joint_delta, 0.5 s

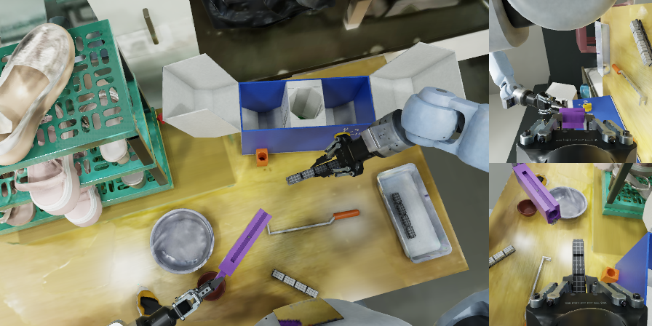R joints -126 -20 78 114 42 -10 -46, 369 -149 236, 3 57 -82, 99 11 11, 20. L joints 79 -11 21 -107 74 -3 -59, 193 123 201, 35 -94 1, 13 4 -99, 30. Camera 170 71 1178, 26 -7 -96, -26 -97 0

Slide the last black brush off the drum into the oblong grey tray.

R516711468577461398540480 L500500500500500500500470
